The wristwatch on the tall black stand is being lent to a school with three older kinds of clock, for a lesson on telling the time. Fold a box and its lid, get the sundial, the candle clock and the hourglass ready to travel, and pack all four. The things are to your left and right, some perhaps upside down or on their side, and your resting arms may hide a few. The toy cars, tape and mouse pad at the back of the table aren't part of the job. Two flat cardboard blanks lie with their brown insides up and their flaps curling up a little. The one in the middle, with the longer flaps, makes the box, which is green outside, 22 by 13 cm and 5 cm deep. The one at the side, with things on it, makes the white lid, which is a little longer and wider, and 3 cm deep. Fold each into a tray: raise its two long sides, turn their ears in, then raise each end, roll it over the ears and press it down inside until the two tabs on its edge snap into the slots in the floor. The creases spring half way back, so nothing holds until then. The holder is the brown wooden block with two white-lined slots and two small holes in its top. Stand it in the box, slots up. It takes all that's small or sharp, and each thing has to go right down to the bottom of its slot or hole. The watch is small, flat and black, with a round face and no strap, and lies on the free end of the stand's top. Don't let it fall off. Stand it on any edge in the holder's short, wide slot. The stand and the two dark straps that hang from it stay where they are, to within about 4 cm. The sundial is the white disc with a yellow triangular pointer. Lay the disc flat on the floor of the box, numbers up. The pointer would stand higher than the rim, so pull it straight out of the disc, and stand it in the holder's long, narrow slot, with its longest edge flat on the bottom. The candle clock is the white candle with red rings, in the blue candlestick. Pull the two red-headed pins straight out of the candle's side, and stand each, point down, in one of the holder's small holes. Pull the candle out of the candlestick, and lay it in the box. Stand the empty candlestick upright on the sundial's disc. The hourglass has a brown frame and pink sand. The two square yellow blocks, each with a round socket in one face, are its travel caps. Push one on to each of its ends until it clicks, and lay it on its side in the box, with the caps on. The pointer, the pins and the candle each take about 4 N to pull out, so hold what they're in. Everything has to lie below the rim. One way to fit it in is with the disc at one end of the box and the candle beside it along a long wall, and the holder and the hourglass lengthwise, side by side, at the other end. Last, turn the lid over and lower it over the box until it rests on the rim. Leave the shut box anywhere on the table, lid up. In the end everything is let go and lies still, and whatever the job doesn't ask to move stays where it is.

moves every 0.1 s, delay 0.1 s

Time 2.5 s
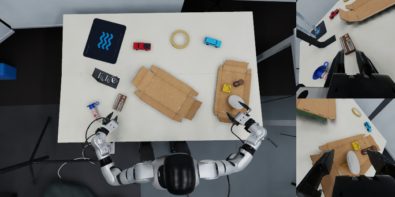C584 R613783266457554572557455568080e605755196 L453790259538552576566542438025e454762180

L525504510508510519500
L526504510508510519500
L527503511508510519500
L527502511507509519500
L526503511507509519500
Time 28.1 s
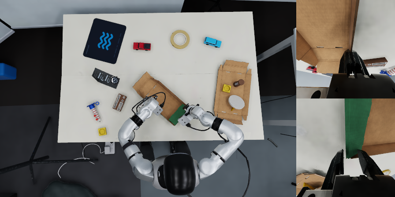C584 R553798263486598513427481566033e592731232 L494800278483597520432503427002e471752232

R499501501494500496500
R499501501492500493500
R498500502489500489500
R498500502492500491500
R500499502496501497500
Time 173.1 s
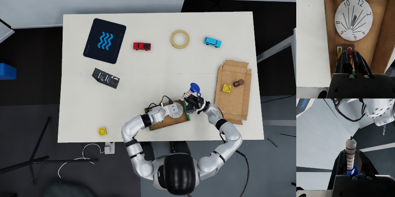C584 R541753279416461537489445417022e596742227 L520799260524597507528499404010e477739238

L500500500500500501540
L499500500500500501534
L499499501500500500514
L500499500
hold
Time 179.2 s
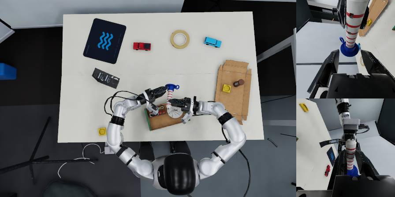C584 R519739270402495518508401513022e593726231 L522740284593513535492598483053e460737228

L507501503
L508502503
L508502503
L507502504
L504501503
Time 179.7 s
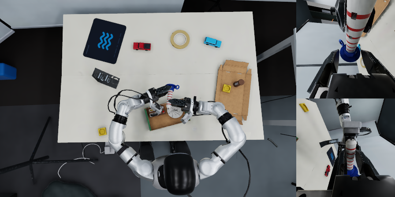C584 R519739270402495518508401513022e593726231 L526741285593514534492598483053e461737230

L502500502
hold
hold
hold
L500500501500500502460
L500501501500500502460
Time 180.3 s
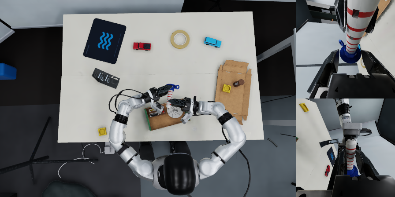C584 R519739270402495518508401513022e593726231 L526741286593514534491598483046e462737230

L500501500500500501461
L500500500500500500471
L500500500500500500471
L500500500500500500471
L501501506
L502502512
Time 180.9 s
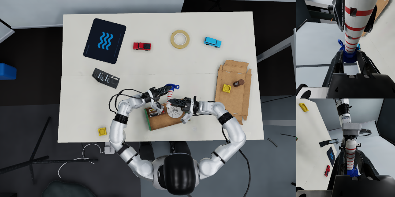C584 R519739271402494519508401513022e593726231 L527741286593515534490598483030e463737231

L501503516
R499500497 L500503517
R497500494 L498504518
R498500498 L498503515
R501500504 L499502510
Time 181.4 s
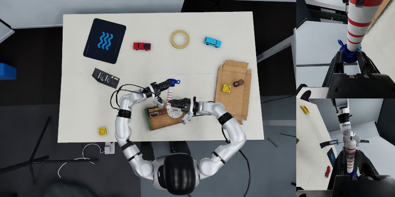C584 R519739269402494517508401514022e593726231 L528742293593515535491598483030e470738235

R502500504 L498502506
R501500503 L498502505
L501501505
L501501507
L498502508
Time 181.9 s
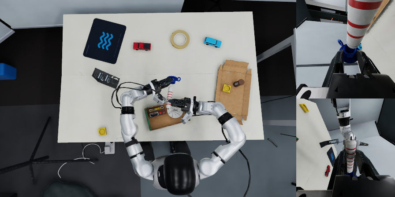C584 R519739270402495518508401513022e593726231 L529743296593515534491598483030e477737239

L497503505
L498502502
hold
hold
hold
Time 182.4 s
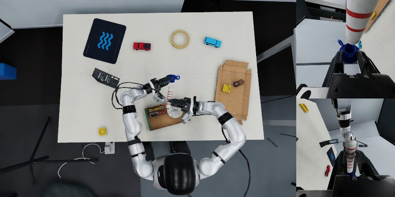C584 R519739270402495518508401513022e593726231 L528743297592515536491598482030e482736240

hold
hold
hold
hold
L487500494498499499490
L472500489496498499490
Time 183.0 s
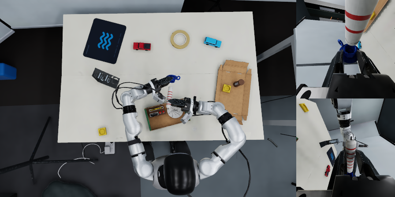C584 R519739270402495518508401513022e593726231 L528743297592516536490598482030e480736239

L476500488496498498490
L482504485491497497490
L484508483487496494490
L481506489489494495490
L487507487488495494490
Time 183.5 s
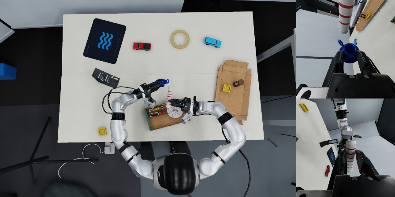C584 R519739270402495518508401513022e593726231 L515747292589518541494595470030e463739231

L486510486485493493490
L479516484481490493490
L485516483480491493490
L491516483481491492490
L493516484481490492490
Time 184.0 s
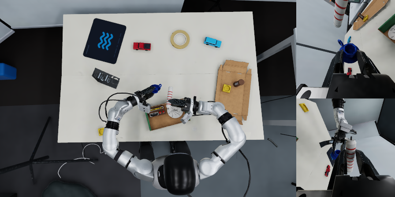C584 R519739270402495518508401513022e593726231 L507753286586522546507584447030e454739221

L496517484481489493490
L499518484480489493490
L504520484480490494490
L507522484480490494490
L512522484481490494490
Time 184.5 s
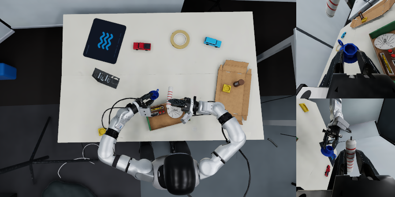C584 R519739270402495518508401513022e593726231 L507762279580529552525564427030e449737214

L514523484480489494490
L519524484480489494490
L521525485480489495490e502513503
L526525484480490495490e505518508
L529523486482490495490
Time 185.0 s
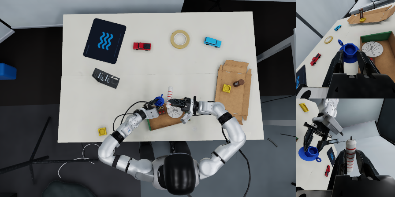C584 R519739270402495518508401513022e593726231 L515773272575538554542535417030e450739214

L520512492489493497490
L520513492489494498490
L523514492489493498490
L526515490489495497490
L520513492491495498490
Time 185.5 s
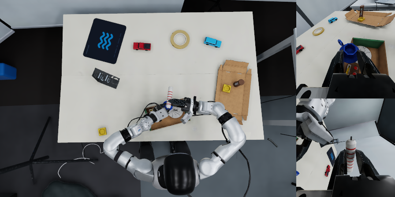C584 R519739270402495518508401513022e593726231 L527780267571545553553514417030e454746220

L517510495493495498490
L515507497495496498490
L511506499496497499490
L509504500498497499490
L508503500498498499490
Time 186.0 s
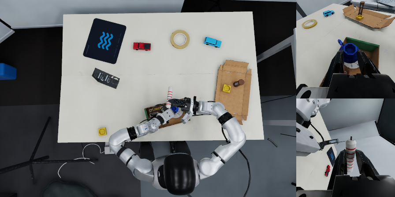C584 R519739270402495518508401513022e593726231 L535785264570550552558504419030e460751224

L507502500499498499490
L506502500498498499490
L507501500
L506501500499498499490
L504500500
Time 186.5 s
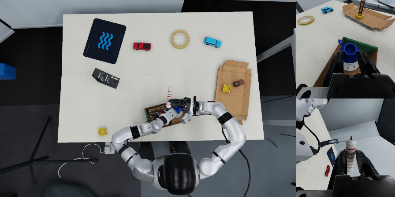C584 R519739270402495518508401513022e593726231 L538786263569551552560500420030e463753226

hold
L500498501
L500498501
L501498501
L501498501
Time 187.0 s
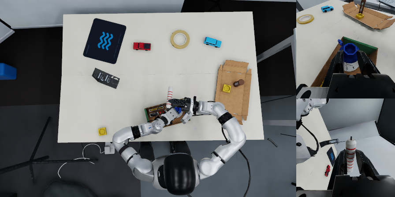C584 R519739270402495518508401513022e593726231 L539787263568552552561499421030e463754226

L500497501
hold
hold
hold
hold
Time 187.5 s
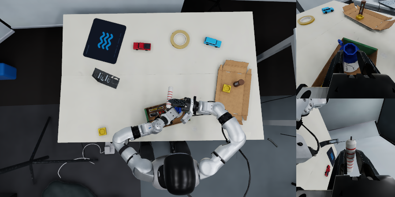C584 R519739270402495518508401513022e593726231 L539786264568551552561500421030e464754226

L500512500500499500490
L501521499500498500490
L500522501
L500519501500498500490
L501516501
L502515500500498500490
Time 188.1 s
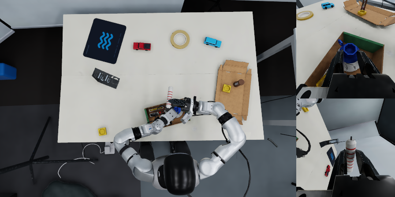C584 R519739270402495518508401513022e593726231 L538794263567551554563499422030e464758224

L501513500
L501509499
L500508500
L501508499
L501509499
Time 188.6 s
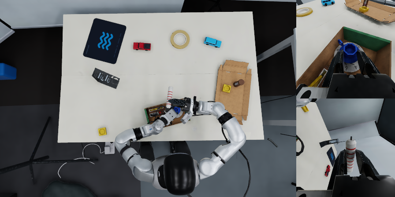C584 R519739270402495518508401513022e593726231 L538798263566551555564500423030e465761223

L502509499
L502507499
L501505499
L501503498
L502502498
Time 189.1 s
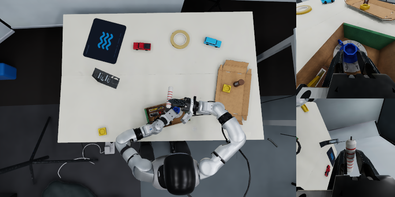C584 R519739270402495518508401513022e593726231 L538801264566551555564500423030e466762223

L502501498
L502501498
L501501498
L501501499
hold
hold
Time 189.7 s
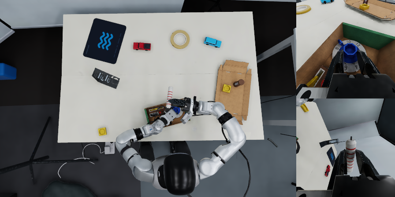C584 R519739270402495518508401513022e593726231 L539801263566551555564500423030e466762223

hold
L500500500500500500514
L500500500500500500506
hold
hold
hold
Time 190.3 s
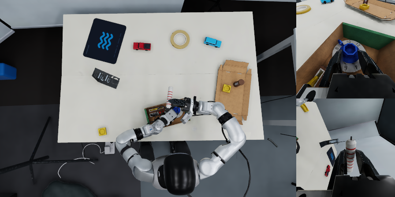C584 R519739270402495518508401513022e593725230 L539801263566551555564500423036e466762223

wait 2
R502508497495503494490 L495490496
R504516494490506488490 L491479492
R504519492487507486490 L484469489
R502520492487505487490 L479467489
R501518493488504489490 L477470490
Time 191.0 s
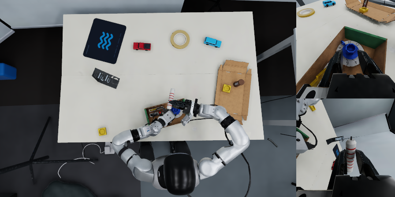C584 R521743269403509524496402522022e595722227 L534794262565551556565500424036e461757221

R503517495489505490490 L476473493
R503517494490505490490 L472476495
R503517494490505489490 L468477498
R502513495492503492490 L479483498
R503513496492504492490 L479484498
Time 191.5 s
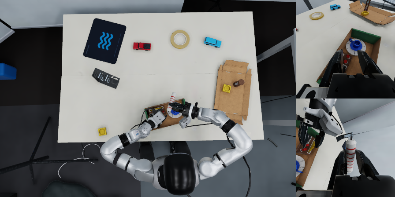C584 R522750266408527528483408535022e597720224 L520784260565552556565501424036e451745214

R503515495491504491490 L473483498
R504516494490505489490 L464480500
R503514495492504492490 L477484499
R504514495492504492490 L476485501
R504515495491504491490 L470485502
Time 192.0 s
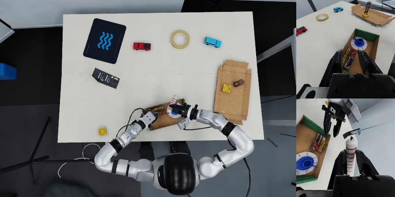C584 R523754264414542530475415546022e597718223 L509777259567551554563500423036e446733204

R504516494490505489490 L460482504
R503514495492504492490 L472486503
R504517493490504489490 L470491506
R505521492488505486490 L465496509
R504517493490504489490 L468498509
